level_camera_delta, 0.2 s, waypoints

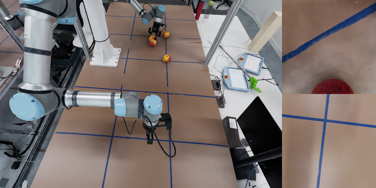R 53 793 274, -1 100 -5, 2 -5 -100, 88. L 144 964 1410, -24 91 -35, 82 0 -57, 73. Camera 996, 1 82 57, 100 -1 0

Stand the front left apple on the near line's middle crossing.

L500484499500500500460
